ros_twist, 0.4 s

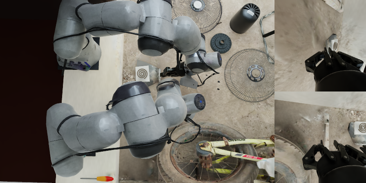R 385 -60 69, -38 -2 -93, -10 100 1, 52. L 399 139 35, -69 -7 -72, -72 1 69, 14. Camera 245 -194 1438, 1 17 -99, 100 1 1

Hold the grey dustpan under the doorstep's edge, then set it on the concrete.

right_twist: {linear: {x: 0.000, y: 0.000, z: 0.026}, angular: {x: 0.00, y: 0.00, z: 0.00}}
right_gripper: {position: 0.052}
left_twist: {linear: {x: 0.044, y: 0.005, z: 0.101}, angular: {x: 0.00, y: 0.00, z: 0.00}}
left_gripper: {position: 0.013}
